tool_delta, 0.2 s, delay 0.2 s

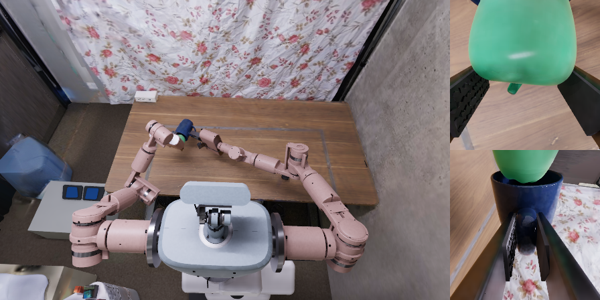R -160 1086 804, -79 23 56, -25 -97 4, 16. L -251 1109 738, 12 94 32, 94 -1 -34, 62. Camera 1248, 1 84 54, 100 -1 0

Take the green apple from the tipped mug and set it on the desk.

R502500500500500500484 L482490513501499500488
